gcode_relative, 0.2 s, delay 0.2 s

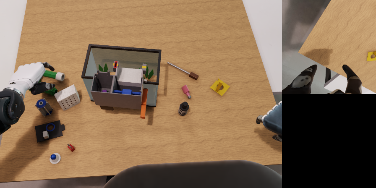R 333 -327 192, 13 -17 -98, 80 61 0, 46, tips 11 88 175, 12 148 182, -3 97 122, -22 100 124, -41 101 123. L 546 292 167, 30 -32 -90, 95 7 29, 43, tips -10 91 176, -11 149 186, 4 98 123, 23 100 124, 41 103 123. Camera 109 34 886, 45 -2 -89, -5 -100 0

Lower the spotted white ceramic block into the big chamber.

T1 G91 G1 X0.0 Y0.0 Z0.0 A0.0 B0.0 C0.0 S50.2
T2 G91 G1 X-7.1 Y-0.7 Z-16.8 A-4.4 B3.4 C5.3 S48.6
